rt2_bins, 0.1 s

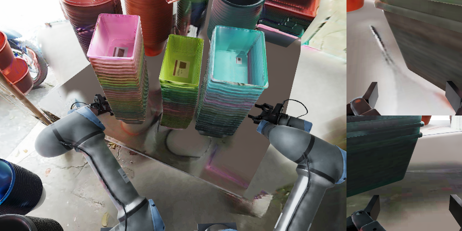R 686 -522 83, 58 73 -36, 78 -63 0, 88. L 798 299 25, 54 -72 -43, -80 -60 0, 87. Camera 71 0 1188, 47 -3 -88, -4 -100 2

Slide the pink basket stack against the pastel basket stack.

0 128 128 128 128 128 128 0 128 127 129 128 128 128 1
